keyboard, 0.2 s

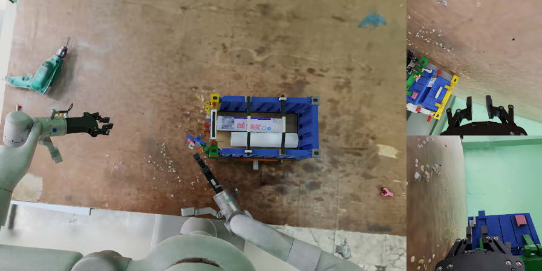R -21 1081 54, -55 0 84, 1 -100 0, 16. L -309 1024 160, 73 67 16, -55 42 73, 23. Camera 1150, 0 99 12, 100 0 0

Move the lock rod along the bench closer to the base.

R> a1 f1 s2 L> a28 f9 w5 k3 q4 j2
